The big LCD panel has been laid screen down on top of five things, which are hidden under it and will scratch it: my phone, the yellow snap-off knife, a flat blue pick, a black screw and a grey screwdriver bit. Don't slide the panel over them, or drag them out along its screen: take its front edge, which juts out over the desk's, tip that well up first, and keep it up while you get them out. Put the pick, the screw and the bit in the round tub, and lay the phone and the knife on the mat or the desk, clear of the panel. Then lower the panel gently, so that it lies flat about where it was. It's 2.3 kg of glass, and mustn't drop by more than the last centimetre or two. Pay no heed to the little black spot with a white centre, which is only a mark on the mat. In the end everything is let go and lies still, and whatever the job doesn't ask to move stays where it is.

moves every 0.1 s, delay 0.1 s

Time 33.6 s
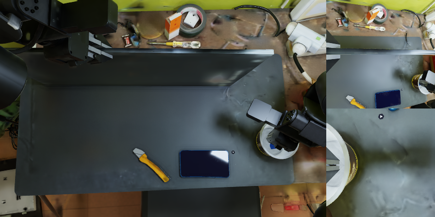C576 R584709279500600501548500588002e650612272 L475632311544589512500514401010e420588225

R500502500
hold
hold
R500500501500500500514
R500500501500500500513
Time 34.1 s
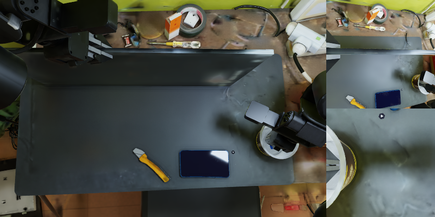C576 R584710279500600500547500588004e649614272 L475632311544589512500514401010e420588225

R500500501500500500510
hold
hold
hold
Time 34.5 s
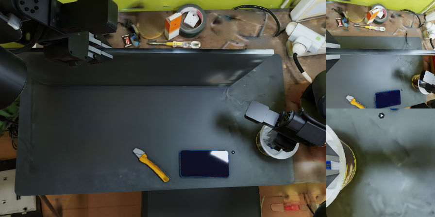C576 R584710279500600500547500588014e649614272 L475632311544589512500514401010e420588225

hold
R500490500501501501500
R500479500502501502500
R499464502503502504500
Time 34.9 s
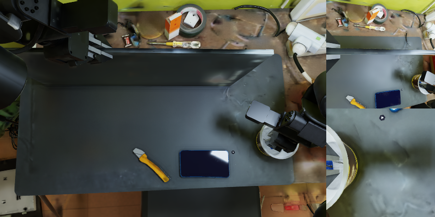C576 R584707278499600500548500588014e651612271 L475632311544589512500514401010e420588225

R498455502503503506500
R489459502505503507500
R479467499506503507500
R463484492506503507532
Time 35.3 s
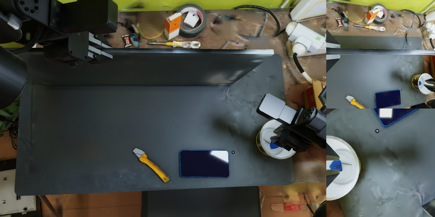C576 R581693278491599505551500586014e655608269 L475632311544589512500514401010e420588225

R451498490506504508532
R442506483505503509521e474535505
R440508482505503509506e469541503
R437508480504504509500
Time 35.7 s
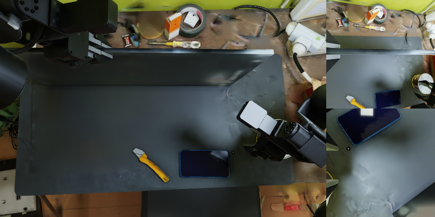C576 R558692274479596517557498582045e646617271 L475632311544589512500514401010e420588225

R438508482505504509500
R439508482506504509500
R440509480505504508500
R439509480505504508500
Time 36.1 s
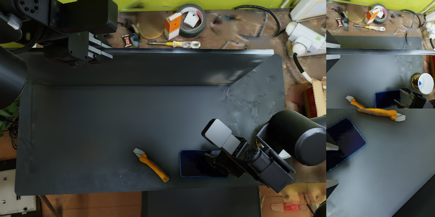C576 R532694269468591528562497578046e630632270 L475632311544589512500514401010e420588225

R439509481505504509500e454535482
R440510481505504508500e454534477
R440511482504504508500
R451511484503503506500
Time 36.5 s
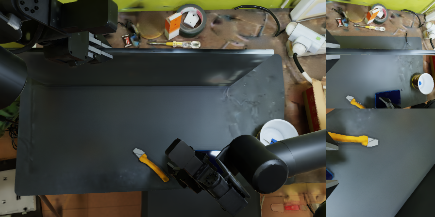C576 R507697263459583538567499574046e612643264 L475632311544589512500514401010e420588225

R463513487502503503500
R479513492500502501500e481513482
R490512495498501499500e491510485
R498508498
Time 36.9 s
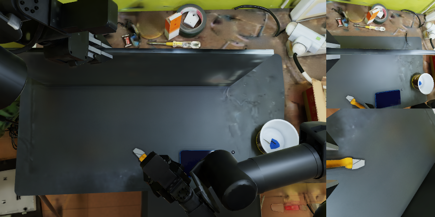C576 R497702259459582540569499572046e601648258 L475632311544589512500514401010e420588225

R498502499
hold
hold
hold
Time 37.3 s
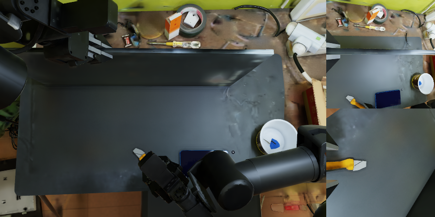C576 R496703259459582540569500572046e601649257 L475632311544589512500514401010e420588225

hold
R501507501500498500500
R501514502
R504519503500498499500
R503519502
R503515502e503506491
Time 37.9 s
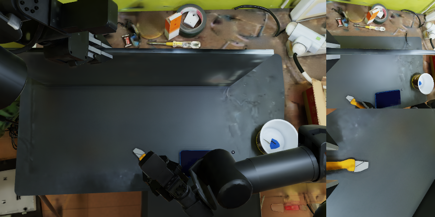C576 R496708259457582538567501574046e601650256 L475632311544589512500514401010e420588225

R502511500e502507489
R501507498
R501505500
R501502501500500500460
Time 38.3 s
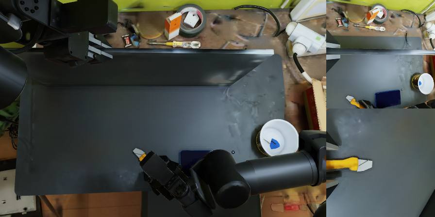C576 R496712260458582538567500574046e602651254 L475632311544589512500514401010e420588225

R501501500500500500460
R501500500500500500466
R501500500500500500482
R500500500500500500482
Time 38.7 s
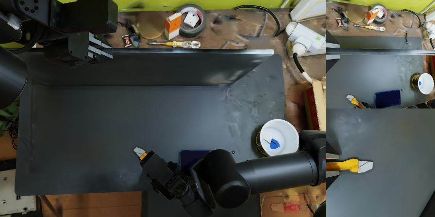C576 R497712260458582538567500574019e602651254 L475632311544589512500514401010e420588225

R500500500500500500482
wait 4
R500494500
R501487500
R507480504500502499490
R513476508499504499490
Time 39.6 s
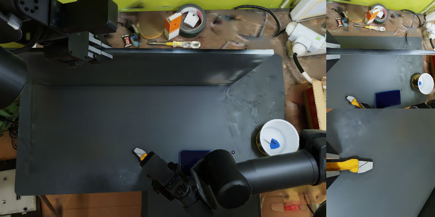C576 R498708259459583538568500573019e604651254 L475632311544589512500514401010e420588225

R529475517499508500490
R544476524499512500490e538504492
R555482528499515499490e546505486
R558487527499517500490
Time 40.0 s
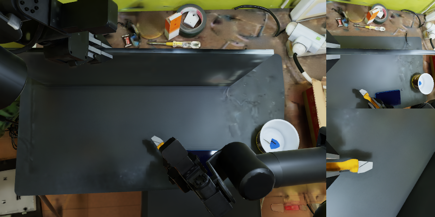C576 R514699268466584543578500562019e616650253 L475632311544589512500514401010e420588225

R560489528500517500490
R561489528499517500490
R561489529499517500490
R562488530500517500490e543490481
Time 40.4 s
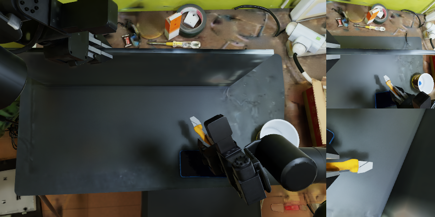C576 R539695280478584549591500541019e635648248 L475632311544589512500514401010e420588225

R561488530500517500490e540488480
R561490529500517500490
R556490534501515500490
R550491536501513500490
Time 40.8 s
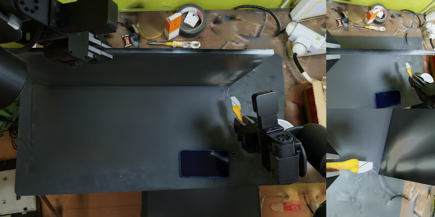C576 R563691292489585552598500519019e650642244 L475632311544589512500514401010e420588225

R530494541503506500490
R514499544504500500490
R504518536503500500490
R500534527
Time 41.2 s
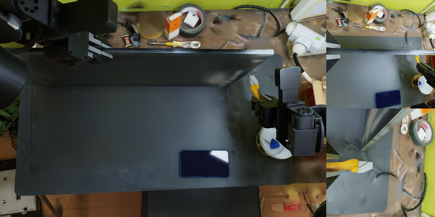C576 R571691306491583556599500515019e654638245 L475632311544589512500514401010e420588225

R498542510500503500490
R500542502500504499490e485519487
R500535496499503499490e487516487
R501526496499503500490
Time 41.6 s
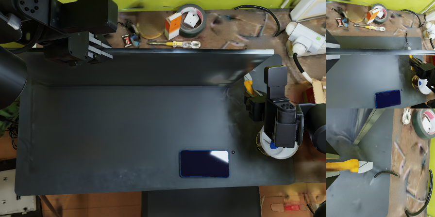C576 R570707311494582557599500511019e649643244 L475632311544589512500514401010e420588225

R500515500
R499511498
R500505499
R501503499
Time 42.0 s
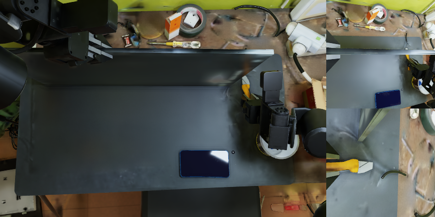C576 R570711311494582558600500509019e647645242 L475632311544589512500514401010e420588225

R501502499
R501502500
R501502500
hold
hold
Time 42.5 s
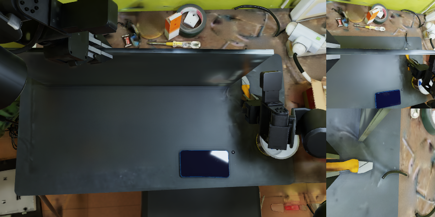C576 R570712311495582558600500509019e647645242 L475632311544589512500514401010e420588225

hold
R500500499500501500518
R500500500500501500518
R500500500500500500515
hold
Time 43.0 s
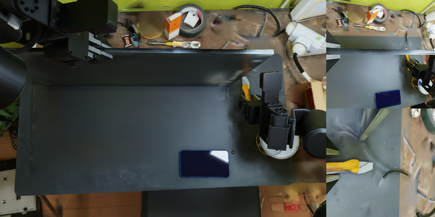C576 R570712311495582557600500509035e647645242 L475632311544589512500514401010e420588225

hold
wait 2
R500493500499495500500
R500488500498491500500
R499479498498485499500
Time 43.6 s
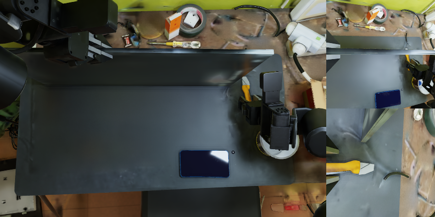C576 R570711310492583556599500514035e648643243 L475632311544589512500514401010e420588225

R498474493497479499500
R497472481497475499540
R497473469496473498540
R489481459496472497540
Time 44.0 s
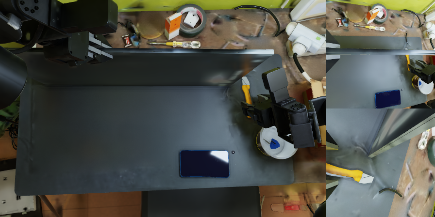C576 R569701302476587544587500549066e655635248 L475632311544589512500514401010e420588225

R483486456497472496538
R473494455496472495527e486504514
R466498458496472494514e474511520
R458501461496472495500
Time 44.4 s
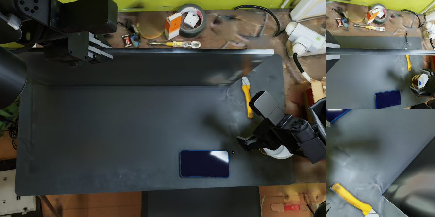C576 R562698286469590529565498576103e654632252 L475632311544589512500514401010e420588225

R457504463496472494500
R457506464497472494500
R457507464497472494500
R464508469497476494500
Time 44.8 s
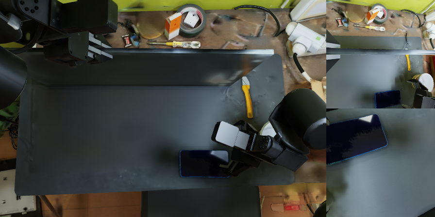C576 R543700268469595509524499597104e634636265 L475632311544589512500514401010e420588225

R469507476498479495500e454487529
R481507485499485496500e470481526
R492507495501489497500
R498505499501495498500
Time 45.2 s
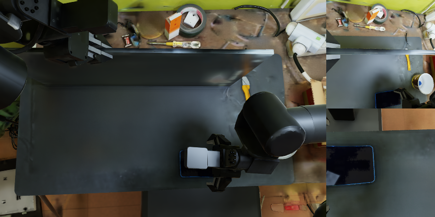C576 R535703261473596500501500600104e620633273 L475632311544589512500514401010e420588225

R499501499
Re499496503
Re499496503
hold
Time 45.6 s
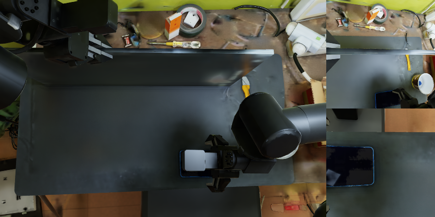C576 R535703261474597500500500600104e619632274 L475632311544589512500514401010e420588225

hold
hold
R500510500499501497500
R500520500499502495500
R501526499500501495500
